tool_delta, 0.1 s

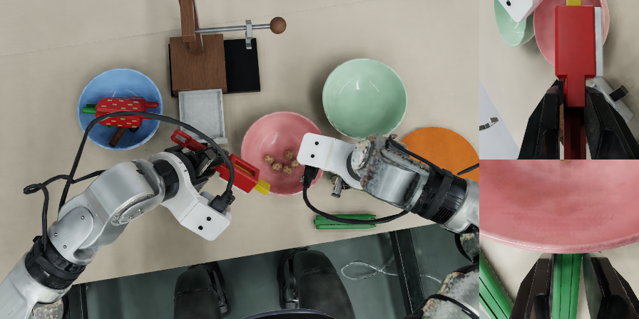R 162 803 127, -12 99 4, 33 0 94, 22. L -29 673 126, 58 73 37, -53 68 -50, 15. Camera 816, 0 98 19, 100 0 0

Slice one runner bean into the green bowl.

R500500500500500500495 L500500500500500500485
